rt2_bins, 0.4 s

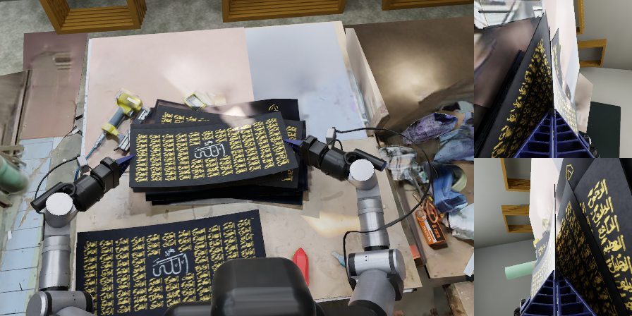R 593 -181 119, 67 66 -34, -25 -24 -94, 3. L 552 333 129, 77 -53 -37, 29 -22 93, 3. Camera 71 14 1201, 40 -2 -92, -4 -100 0

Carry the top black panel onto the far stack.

0 134 127 123 128 129 129 255 134 127 122 127 129 128 255
